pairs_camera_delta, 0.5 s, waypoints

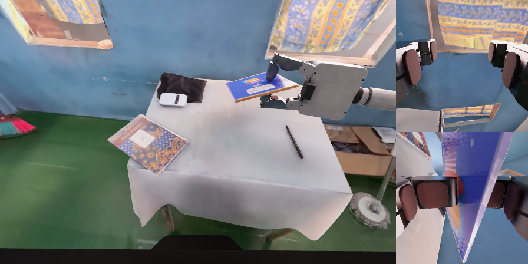R 172 -163 591, -96 -20 17, 10 -87 -49, 0. L -833 -203 685, 26 -84 48, -4 -51 -86, 102. Base. Head 0 50. Camera 503, 0 -65 -76

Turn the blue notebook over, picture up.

R: position x=+1 y=-2 z=+0 rotation rx=-54.0 ry=-11.6 rz=+9.6 | L: rotation rx=+0.0 ry=+0.1 rz=+0.0 | base forward=+0 left=+0 turn_left=+0.0
